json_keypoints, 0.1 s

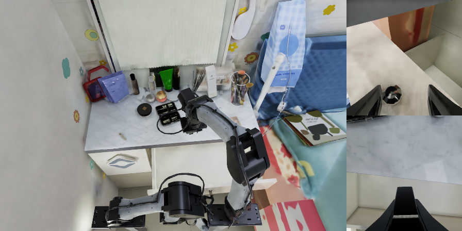R 334 -75 116, 18 4 -98, 21 -98 0, 20. L 76 -147 -108, 40 -74 -53, -3 57 -82, 55. Camera -131 -4 924, 56 1 -83, -1 -100 -2
{"right": {"points": [312.7, -79.9, 233.6, 330.1, -55.8, 115.6, 338.3, -95.0, 115.6]}, "left": {"points": [27.4, -58.3, -43.9, 74.4, -126.1, -138.8, 76.9, -168.9, -77.4]}}

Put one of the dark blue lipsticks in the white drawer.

{"right": {"points": [301.9, -95.7, 222.1, 319.3, -75.5, 104.2, 325.4, -103.1, 103.8]}, "left": {"points": [28.1, -38.3, -15.5, 80.8, -102.0, -110.1, 83.3, -146.0, -49.5]}}
